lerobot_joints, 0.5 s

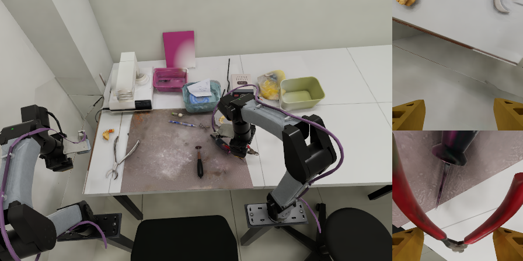R joints 26 93 64 -66 9 -35, 239 -242 86, -2 -19 -98, 88 -47 7, 57. L joints 14 64 57 -69 0 88, 207 383 162, 24 6 -97, -93 -28 -25, 55. Camera -184 -47 891, 53 -2 -85, -6 -100 -2
{"right_j1.pos": 26.3, "right_j2.pos": 93.2, "right_j3.pos": 63.7, "right_j4.pos": -66.5, "right_j5.pos": 9.3, "right_j6.pos": -35.3, "right_grip.pos": 61, "left_j1.pos": 14.4, "left_j2.pos": 63.8, "left_j3.pos": 57.1, "left_j4.pos": -68.7, "left_j5.pos": -0.3, "left_j6.pos": 87.6, "left_grip.pos": 60}

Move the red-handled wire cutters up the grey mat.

{"right_j1.pos": 55.8, "right_j2.pos": 104.7, "right_j3.pos": 80.2, "right_j4.pos": -65.4, "right_j5.pos": 18.8, "right_j6.pos": -68.2, "right_grip.pos": 38, "left_j1.pos": 14.4, "left_j2.pos": 63.8, "left_j3.pos": 57.1, "left_j4.pos": -68.7, "left_j5.pos": -0.3, "left_j6.pos": 87.6, "left_grip.pos": 60}
